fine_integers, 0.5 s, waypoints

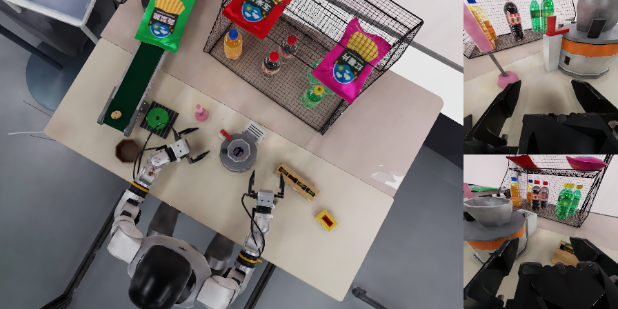R 360 -126 82, 92 34 -19, 37 -93 8, 82. L 360 125 32, 79 -54 -29, -58 -81 -8, 82. Camera 263 -42 1268, 8 4 -100, 47 -88 0
36025,-12601,8247,-22443,-5074,-18758,8180,35954,12540,3227,21737,-7686,16476,8180

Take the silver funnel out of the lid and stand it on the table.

36482,-10287,10376,-21363,-8936,-16070,8180,35954,12540,3227,21737,-7686,16476,8180
